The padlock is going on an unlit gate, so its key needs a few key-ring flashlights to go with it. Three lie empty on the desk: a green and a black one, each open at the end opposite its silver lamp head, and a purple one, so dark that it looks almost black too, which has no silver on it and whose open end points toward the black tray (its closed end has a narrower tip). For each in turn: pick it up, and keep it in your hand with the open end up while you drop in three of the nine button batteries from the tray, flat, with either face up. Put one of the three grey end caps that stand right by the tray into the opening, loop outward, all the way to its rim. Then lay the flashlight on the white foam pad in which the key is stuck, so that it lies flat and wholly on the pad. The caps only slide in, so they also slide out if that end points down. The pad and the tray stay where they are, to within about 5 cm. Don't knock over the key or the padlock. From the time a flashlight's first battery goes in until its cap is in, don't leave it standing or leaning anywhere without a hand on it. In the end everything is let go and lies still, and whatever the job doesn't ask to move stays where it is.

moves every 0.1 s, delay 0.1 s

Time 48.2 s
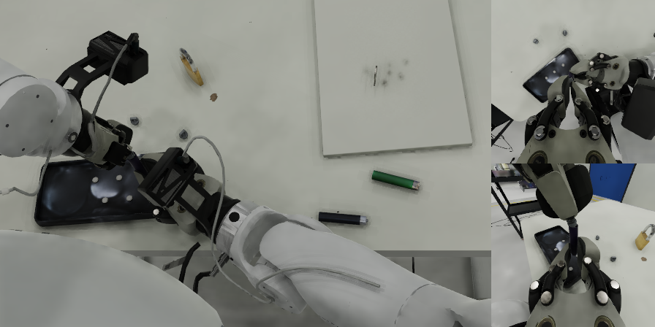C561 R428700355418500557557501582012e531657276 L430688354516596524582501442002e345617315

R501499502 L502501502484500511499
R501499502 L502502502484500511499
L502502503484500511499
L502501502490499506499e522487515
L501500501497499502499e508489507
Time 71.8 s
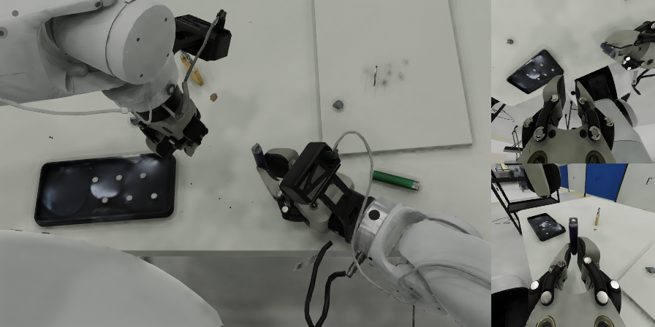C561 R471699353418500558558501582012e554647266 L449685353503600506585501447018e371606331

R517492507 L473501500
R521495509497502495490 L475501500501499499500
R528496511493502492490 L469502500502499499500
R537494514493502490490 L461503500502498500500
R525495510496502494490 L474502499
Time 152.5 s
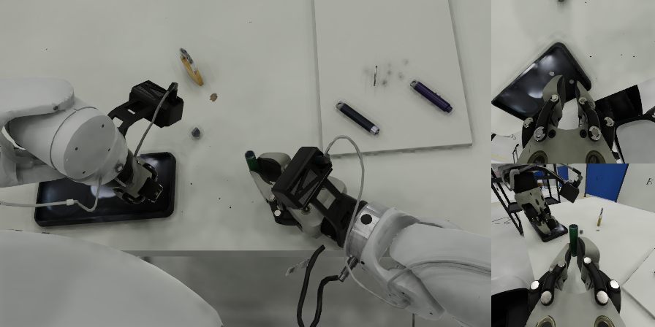C561 R467699352418500558558500582010e555643274 L430715352509598515582501442018e355620320

L501503500
hold
L501501499500500500482
L501501499500500500482
L501501499500500500492
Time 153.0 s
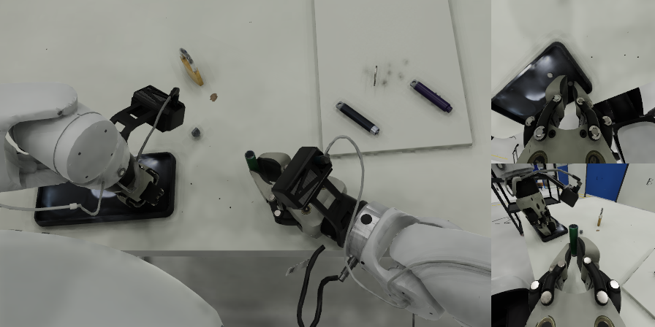C561 R467699352418500558558500582010e555643274 L430716352509598515582501442008e355621320

L500501500500500500494
L500501500500500500494
L500500499500500500494
L500497499
L500493499
L500486500
L500480502
L504468502
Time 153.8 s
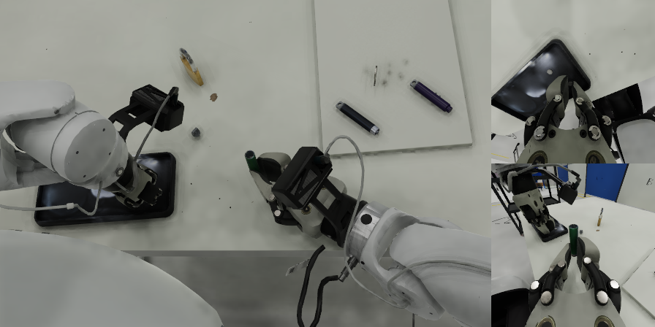C561 R467699352418500558558500582010e555643274 L430714351509599515581501442007e355620321

L507459502
L519452504
L527451504
L541456504e526493516
L547463504e535496517
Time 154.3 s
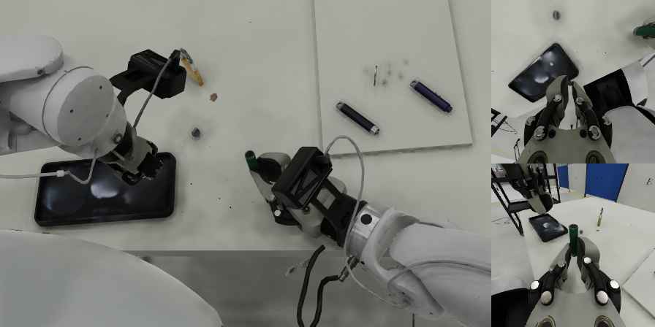C561 R467699352418500558558500582010e555643274 L438694351508599514582501443007e357613324

L547475503
L542484502
L537489501
L523492501
L519497501
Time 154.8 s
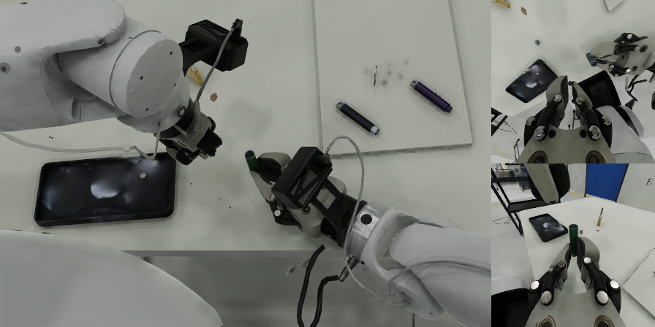C561 R467699352418500558558500582010e555643274 L457686351509598515581501442007e373612330

L520501501
L521502500
L517502500
L514501501
L509500500
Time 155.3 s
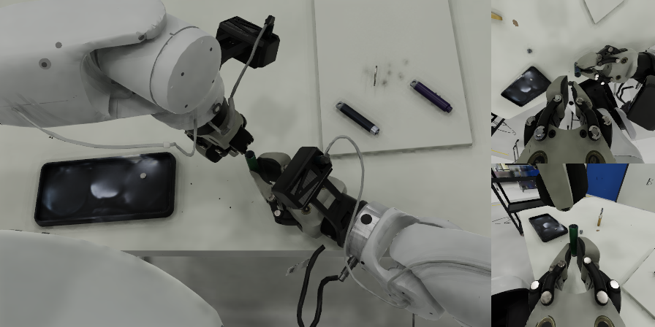C561 R467699352418500558558500582010e555643274 L466686351509598515581501442007e382613331

L505502500
L504505500e506497501
L504506500e506498501
L504505501
L504505501
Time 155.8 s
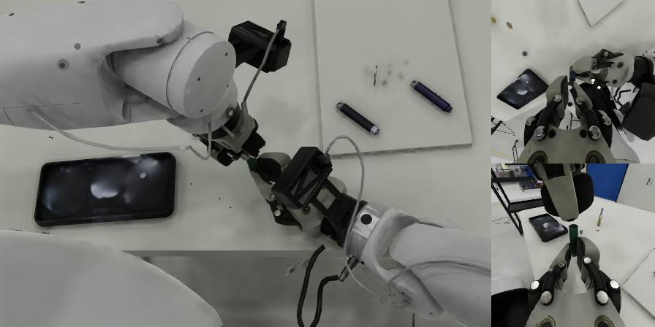C561 R467699352418500558558500582010e555643274 L468689351509598515582501442007e384613331

L503504500
L502502500
hold
hold
hold
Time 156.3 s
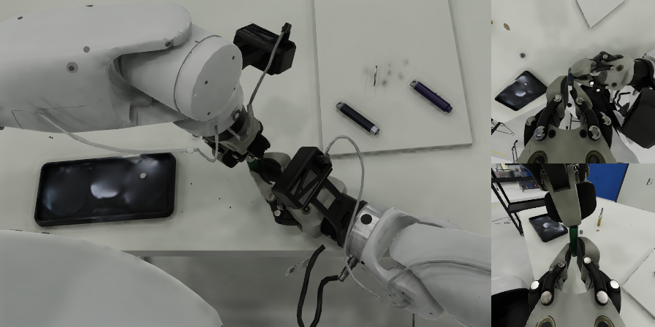C561 R467699352418500558558500582010e555643274 L469690351509598515582501442007e386614331

hold
L500498500
L499498499
L499498499
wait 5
L500500500499500500514
L500500500500500500513
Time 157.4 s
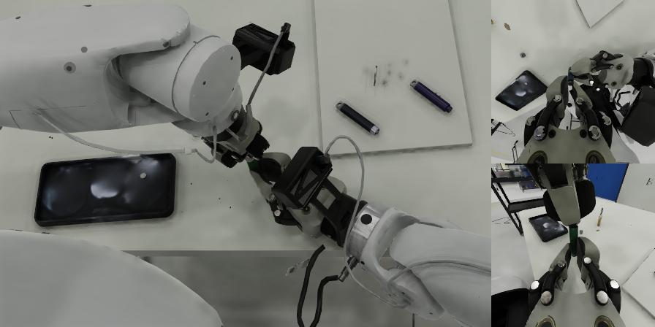C561 R467699352418500558558500582010e555643274 L469690351509598515581501442008e385613331

L501500500500499500510
hold
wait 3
L500496500
L500492500
L485495503500505500500
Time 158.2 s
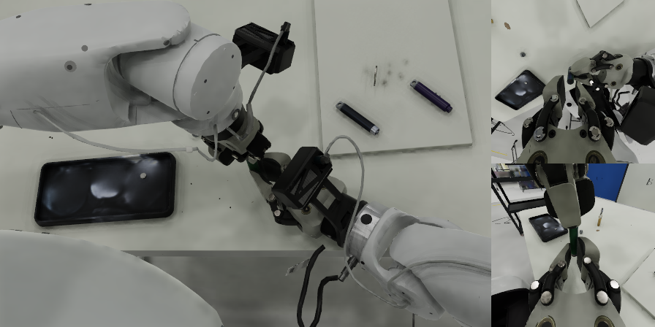C561 R467699352418500558558500582010e555643274 L469689351509598515582501443018e385613331

L470500505500509500500
L473503506500506501500
L474506505500507501500
L470510505500510501500
L461513508501510501500
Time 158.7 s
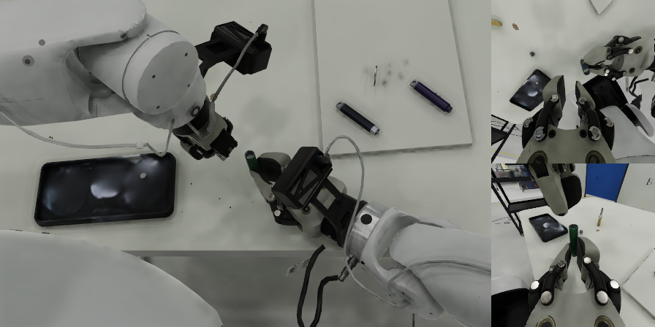C561 R467699352418500558558500582010e555643274 L459689353511599513573500431018e375611330

L472509505501506500500
L473511504500506501500
L470514504500509501500
L463517506500509501500
L473513503500506500500
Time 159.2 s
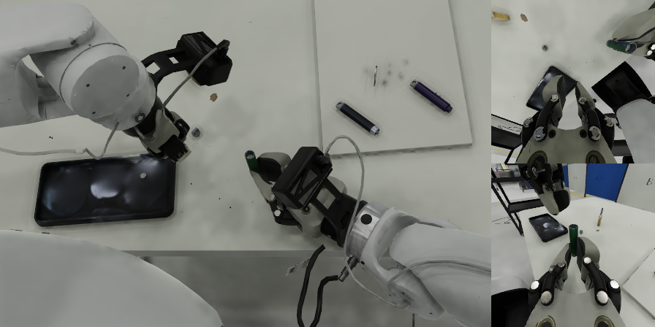C561 R467699352418500558558500582010e555643274 L444695357513598511561501421018e363610328

L475515503500507501500
L475518503500510500500
L472519504500508501500e485507490
L475517503500506501500e488507491
L486510501499503501500
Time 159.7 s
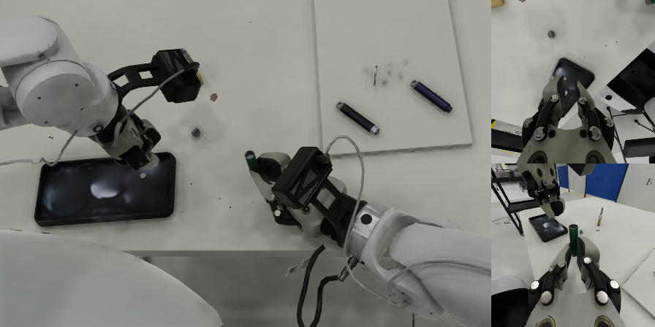C561 R467699352418500558558500582010e555643274 L432702359515598510548501412018e355611324

L490510502499502501500
L492512501
L492513500500502500500
L494510499
L494509500500501501500
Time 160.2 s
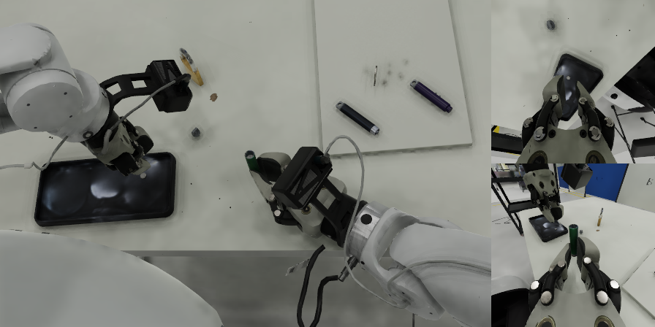C561 R467699352418500558558500582010e555643274 L429707360515598508544501410018e354613323

L494508500
L495508500500502500500
L495508500
L495507501
L496504500
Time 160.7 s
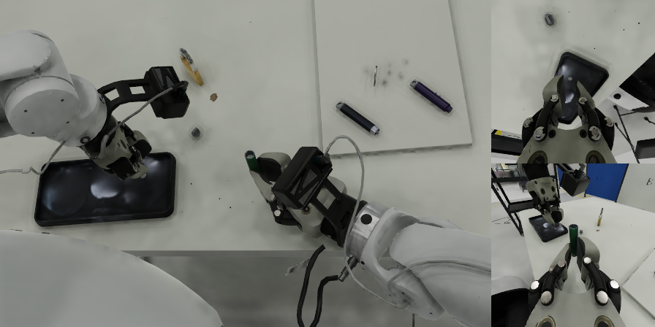C561 R467699352418500558558500582010e555643274 L427710360516598508542501409018e354614322

L498502500
hold
hold
L499501499
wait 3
L499508499
L499516498
L499516498
L501510499
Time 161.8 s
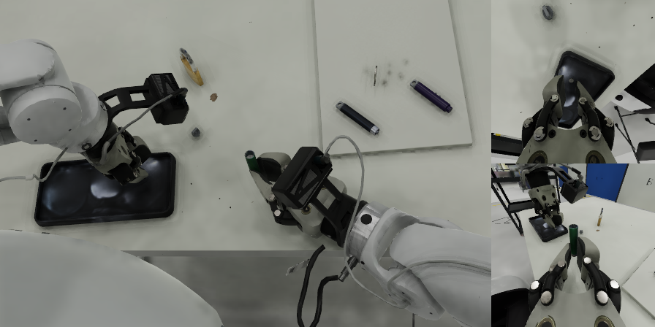C561 R467699352418500558558500582010e555643274 L426715360515598508542501409018e354615322

L501504500
hold
L500500500500501500482
L500500500500501500482
L501500500500500500492
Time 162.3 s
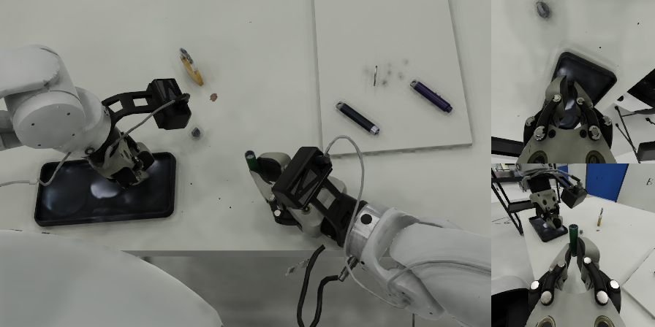C561 R467699352418500558558500582010e555643274 L426716359515599508542501409008e355616322

L501500500500500500494
L500500500500500500494
L500500500500500500494
L500497500
L500493500
L500486500
L501480501
L505467501501498500494
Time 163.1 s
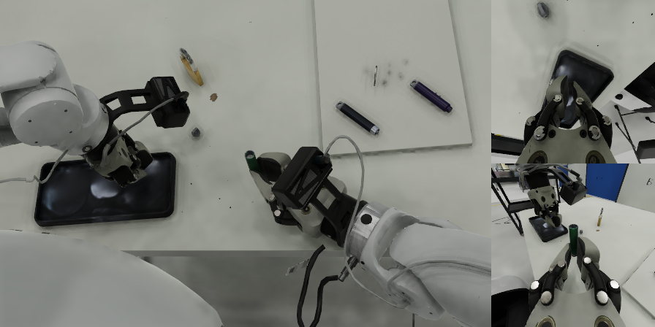C561 R467699352418500558558500582010e555643274 L426713359515599508542501409007e354615322

L509457500
L524451498501492499494
L534451497501485499494e511496508
L540463494500487499494e519501510
L539476493500490498494
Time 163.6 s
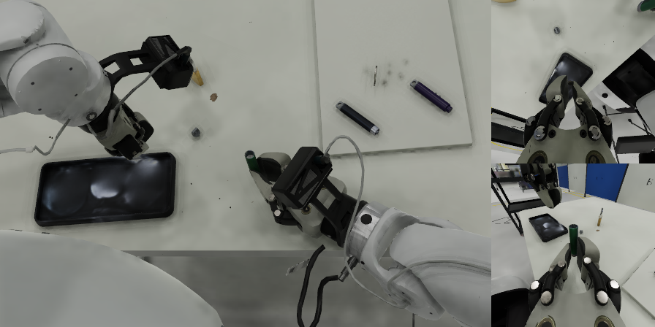C561 R467699352418500558558500582010e555643274 L434693358512599511556502417007e355610324

L536482493500490499494
L525486495500494499495
L526490495500494499494
L530493495499490500494
L539491493499489500494
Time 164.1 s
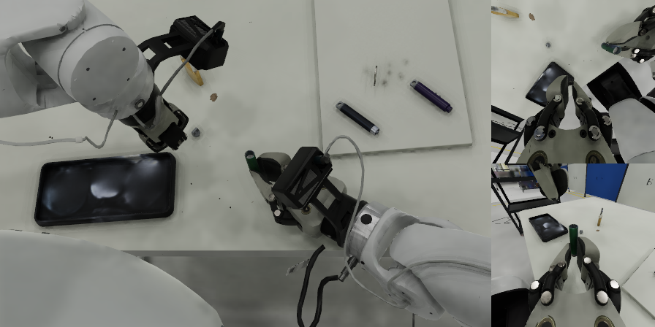C561 R467699352418500558558500582010e555643274 L449687355511599513569502428007e365611328

L528493495500493500494
L524498495500495499494
L522502496500493500494e521498505
L523503495500494500494e522498504
L518502497500496500494
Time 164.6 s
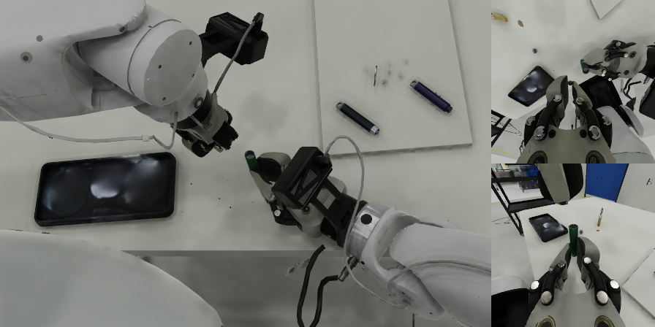C561 R467699352418500558558500582010e555643274 L462686353509599514579501439007e378612331

L514502498500496500494
L508501498
L506503498
L505505499
L505507498
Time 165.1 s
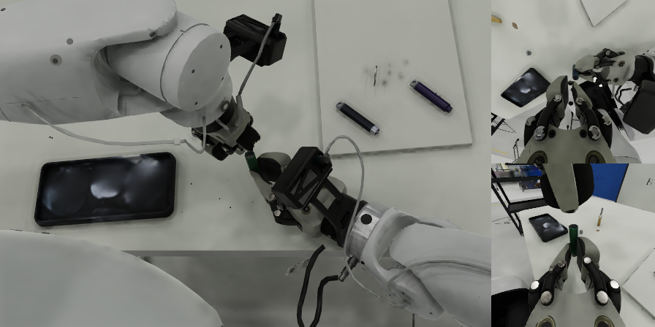C561 R467699352418500558558500582010e555643274 L467687352509599515582502442007e384612331

L504507498
L504507499
L504506499
L503504499
L501502499
